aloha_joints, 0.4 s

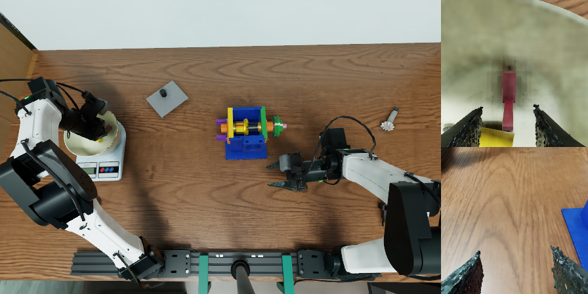R joints 3 97 40 -30 -67 -87, 236 -84 90, -2 92 -38, 100 2 -1, 48. L joints 31 121 96 -56 13 55, 392 447 79, 23 -10 -97, -41 -91 0, 31. Camera 68 33 799, 34 4 -94, 0 -100 -4
[0.537, 2.119, 1.676, -0.984, 0.219, 0.958, 0.33, 0.058, 1.701, 0.698, -0.532, -1.173, -1.522, 0.52]

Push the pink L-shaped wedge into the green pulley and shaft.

[0.537, 2.119, 1.676, -0.983, 0.220, 0.958, 0.00, 0.058, 1.703, 0.699, -0.532, -1.173, -1.521, 0.52]
